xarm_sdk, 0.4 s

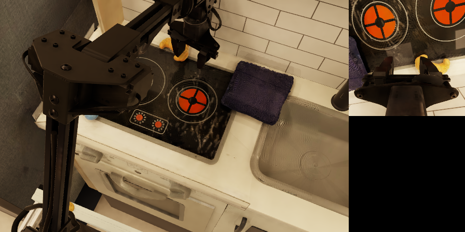R 389 -24 44, -2 -1 -100, 19 98 -1, 42. Camera 19 -153 565, 41 18 -89, 40 -92 0
arm.set_servo_cartesian([389.2, -24.4, 43.8, -179.3, -1.2, 169.1])
arm.set_gripper_position(639)

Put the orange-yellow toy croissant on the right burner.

arm.set_servo_cartesian([392.8, 1.9, 47.6, -180.5, 0.3, 168.4])
arm.set_gripper_position(621)
